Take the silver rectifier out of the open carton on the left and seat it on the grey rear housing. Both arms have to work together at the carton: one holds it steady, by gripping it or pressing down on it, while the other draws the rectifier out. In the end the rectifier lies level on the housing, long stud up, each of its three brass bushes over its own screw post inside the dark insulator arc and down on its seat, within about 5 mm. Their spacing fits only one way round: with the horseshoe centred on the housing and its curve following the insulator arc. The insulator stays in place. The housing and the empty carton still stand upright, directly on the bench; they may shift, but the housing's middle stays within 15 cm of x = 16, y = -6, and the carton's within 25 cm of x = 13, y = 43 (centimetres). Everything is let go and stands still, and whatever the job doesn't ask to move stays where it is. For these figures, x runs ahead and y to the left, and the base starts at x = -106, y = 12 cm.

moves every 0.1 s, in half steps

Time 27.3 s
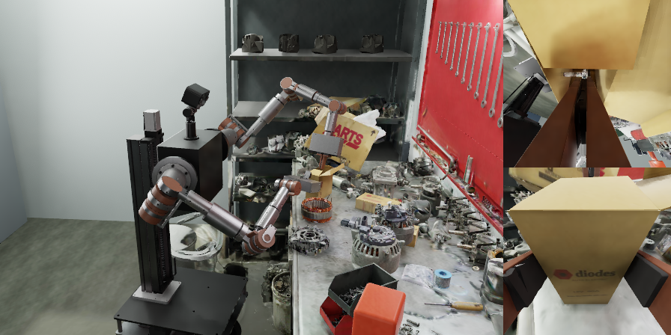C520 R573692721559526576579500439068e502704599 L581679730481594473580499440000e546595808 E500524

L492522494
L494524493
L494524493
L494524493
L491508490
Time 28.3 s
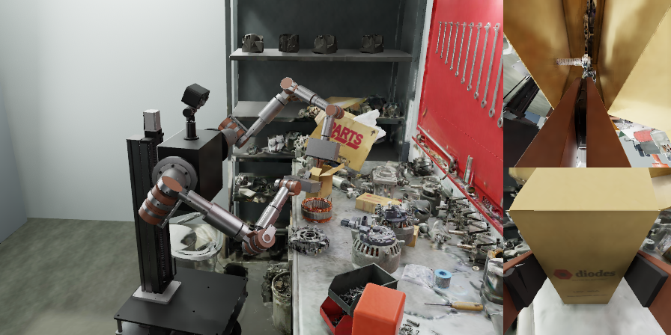C520 R573692721559526576579500439068e502704599 L576681724480594473580500440000e546594805 E500524

L490482484
L490482484
L488486485507500494500
L488488485516500490500
L490486486523500484500
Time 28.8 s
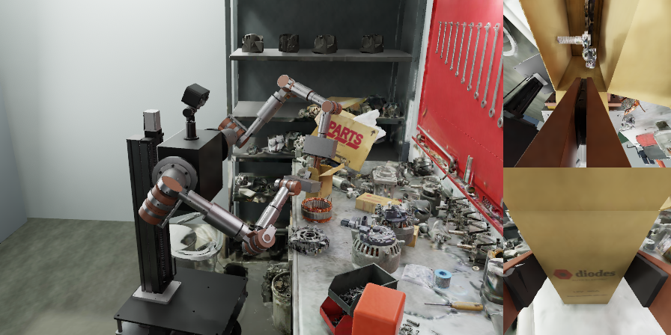C520 R573692721559526576579500439068e502704599 L573677720485597480580500440000e541589797 E500524

L495488489525500479500
L496488493527502478500
L497488495528502480500
L497494497515500488500
hold
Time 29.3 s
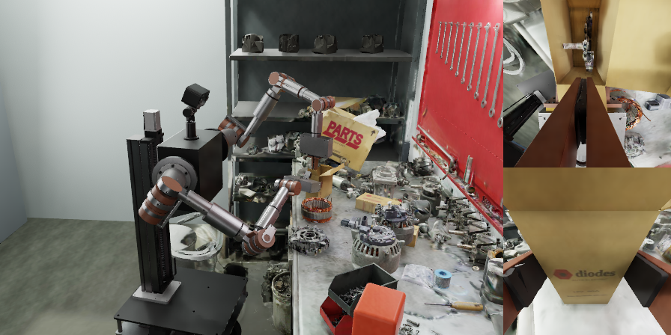C520 R573692721559526576579500439068e502704599 L572675718500600500580500440000e531583782 E500524

hold
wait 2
L506504509500500500514
L511510518500500500514
L511514518500500500518
L510516516500500500513
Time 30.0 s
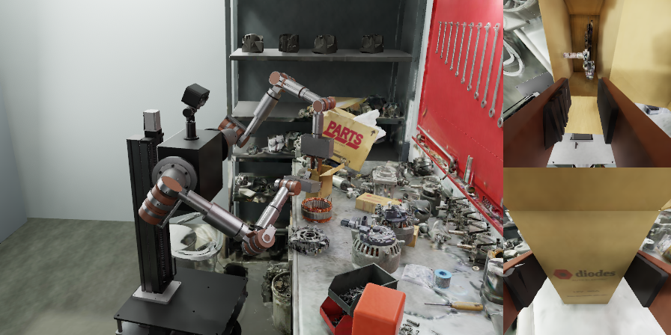C520 R573692721559526576579500439068e502704599 L574676721501600500580499440026e532583784 E500524

L507520511
L502524506498500499500
L501514502
L502512499
L503518497
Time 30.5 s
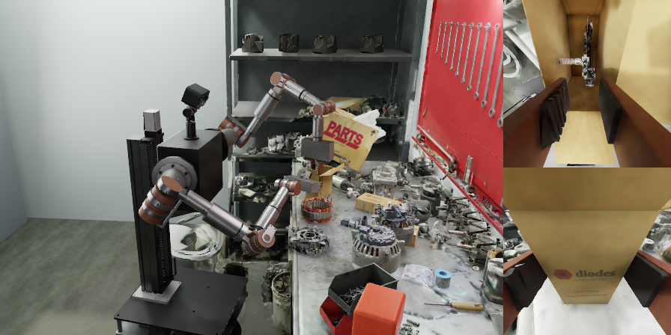C520 R573692721559526576579500439068e502704599 L575681722502600499580498440027e533584785 E500524

L501516498
L502514499
L504514499
L503514497
L501512498
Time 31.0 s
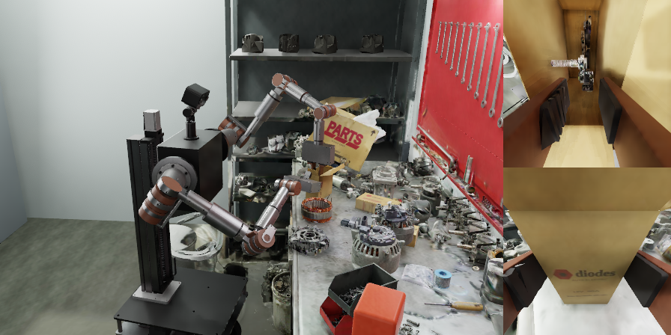C520 R573692721559526576579500439068e502704599 L576685722501600499580498440027e535586784 E500524

L500510500
L500510500
L502510499
L500510500
L500508500
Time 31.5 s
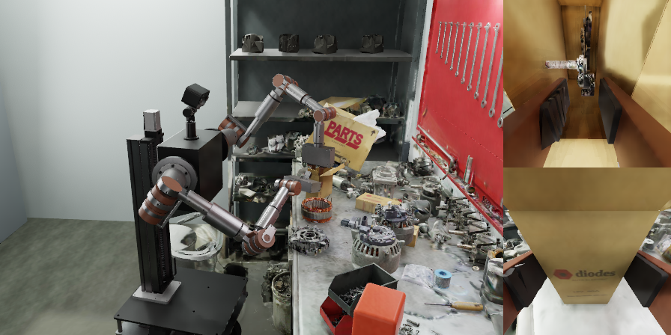C520 R573692721559526576579500439068e502704599 L576687722501600499580498440027e536586784 E500524

L500506500
L500506500
L500506500
L500506500
L500506500
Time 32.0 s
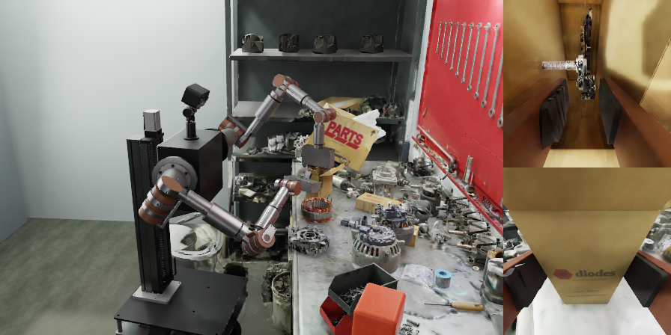C520 R573692720559526576579500439068e502704599 L576689722501600499580498440027e536587784 E500524

L500506500
L500506500
L500504500
L500504500
L500506500
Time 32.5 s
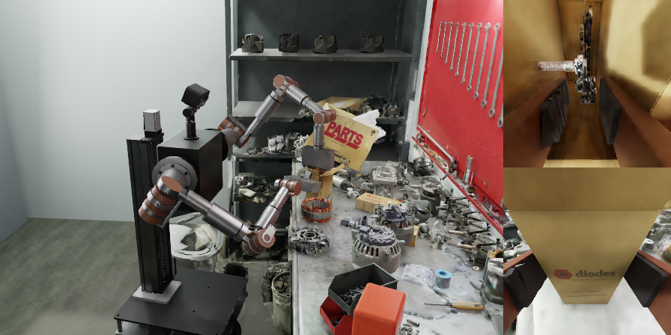C520 R573692720559526576579500439068e502704599 L576690722501600499580498440027e537587783 E500524

L502506499
hold
L502502499500500500473
L502500499502500501473
L501500498502500501486
